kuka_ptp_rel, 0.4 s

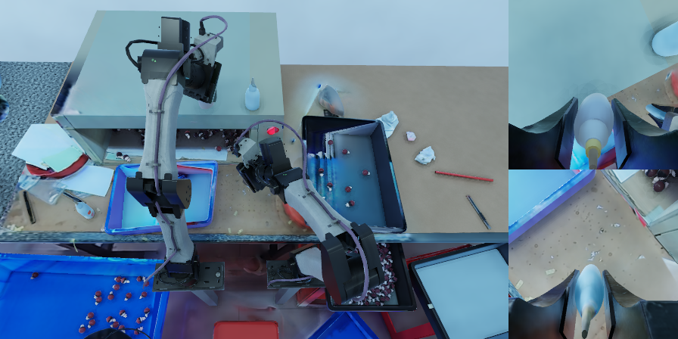R joints 21 68 41 -18 -21 -19, 273 -11 121, 48 57 -66, 76 -65 -1, 25. L joints -5 109 138 -78 17 17, 415 96 346, 60 -34 -72, -48 -88 1, 37. Camera -159 -4 926, 50 -3 -87, -3 -100 2

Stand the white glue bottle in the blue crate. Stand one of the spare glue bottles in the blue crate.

R: GRIP(0.0)
L: PTP_REL {A1 6.61, A2 -7.74, A3 -12.32, A4 3.76, A5 0.95, A6 1.23}
L: GRIP(0.0)
